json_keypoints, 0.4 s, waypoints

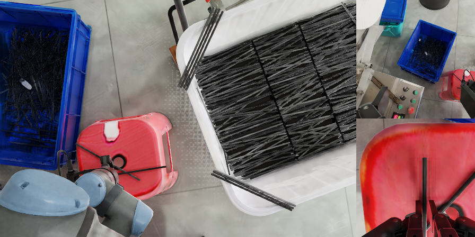R 396 -89 347, 0 0 -100, 98 -20 0, 11. L 381 273 1125, 50 0 -87, -3 -100 -1, 88. Camera 460 -351 1596, 2 2 -100, -34 -94 -2
{"right": {"points": [396.4, -88.8, 466.8, 380.8, -85.6, 346.8, 411.5, -91.7, 346.7]}, "left": {"points": [321.1, 273.5, 1228.5, 379.7, 219.1, 1124.0, 383.0, 326.7, 1125.4]}}

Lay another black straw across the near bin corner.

{"right": {"points": [396.5, -88.6, 463.8, 380.9, -85.6, 343.9, 411.4, -91.6, 343.8]}}
